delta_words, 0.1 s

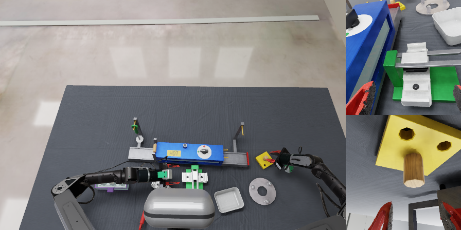R 485 1183 387, -44 82 37, -63 1 -77, 42. L -10 1122 279, 91 40 12, 4 20 -98, 67. Camera 1261, -2 88 48, 100 2 0

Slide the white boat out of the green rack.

R open 1 L right 11 down 18 away 5 tipnear 4 cw 1 tipleft 10 open 1
